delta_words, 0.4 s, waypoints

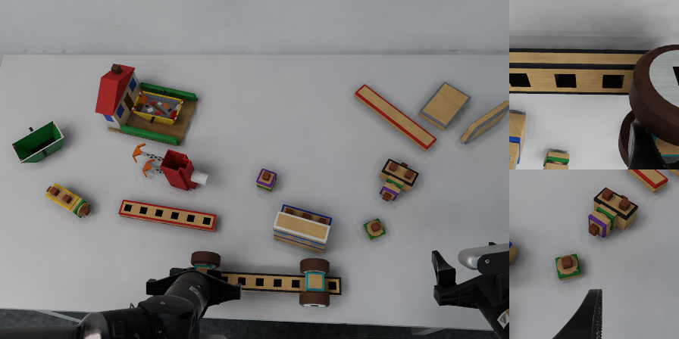R 272 680 164, -9 64 77, 99 -1 13, 77. L -133 773 156, 3 89 46, -100 0 6, 31. Camera 849, -5 91 41, 100 6 0

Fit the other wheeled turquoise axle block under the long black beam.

R right 0 open 1 L left 1 down 6 tipaway 0 close 31
